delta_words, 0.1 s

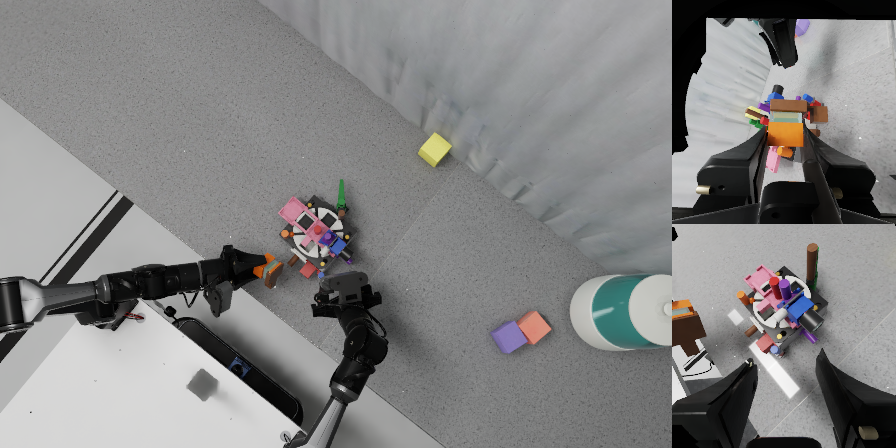R 17 1371 94, -23 78 58, 97 14 19, 61. L -153 1361 131, 93 34 16, -20 81 -55, 33. Camera 1503, 1 99 16, 100 -1 0

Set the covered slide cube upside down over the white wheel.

R right 33 down 9 away 8 tipnear 1 ccw 2 tipright 9 close 1 L right 10 up 3 away 31 tipaway 20 cw 3 tipleft 10 close 33
